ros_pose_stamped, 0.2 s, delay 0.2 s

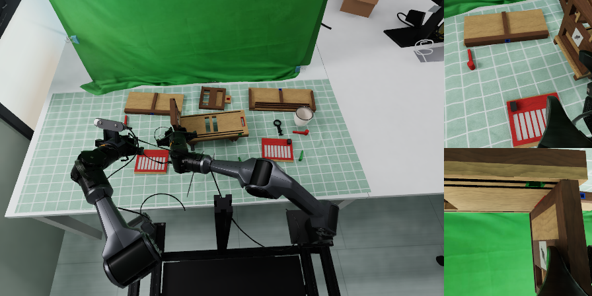R 363 193 129, 85 18 -50, -21 98 -1, 25. L 262 318 238, 72 -18 -67, -25 -97 0, 25. Camera -170 45 951, 48 -3 -88, -5 -100 1
right_pose: {position: {x: 0.3632, y: 0.1929, z: 0.1292}, orientation: {x: -0.094, y: 0.861, z: 0.050, w: 0.498}}
right_gripper: {position: 0.0249}
left_pose: {position: {x: 0.2620, y: 0.3177, z: 0.2380}, orientation: {x: 0.906, y: -0.113, z: 0.405, w: 0.049}}
left_gripper: {position: 0.0247}

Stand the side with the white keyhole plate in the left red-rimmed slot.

right_pose: {position: {x: 0.3595, y: 0.2099, z: 0.1288}, orientation: {x: -0.113, y: 0.859, z: 0.064, w: 0.495}}
right_gripper: {position: 0.0253}
left_gripper: {position: 0.0258}
